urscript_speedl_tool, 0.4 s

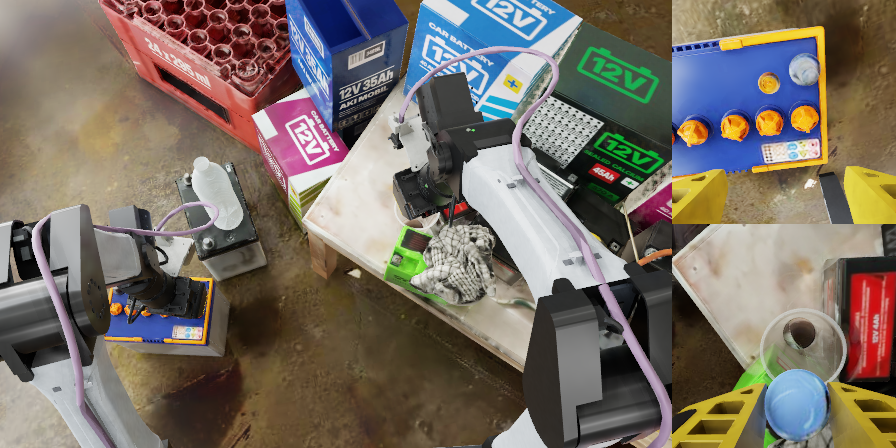R 122 727 316, -11 97 22, 92 1 40, 30. L -277 942 208, 4 100 1, 99 -4 -14, 61. Camera 892, 0 94 35, 100 0 0

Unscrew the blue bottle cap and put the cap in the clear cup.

speedl(in_tool([-0.014, 0.006, 0.059, 0.00, 0.01, 0.00]), a=5) # right
rq_move(203) # right
speedl(in_tool([0.001, 0.001, -0.002, -0.01, 0.00, 0.00]), a=5) # left
rq_move(94) # left
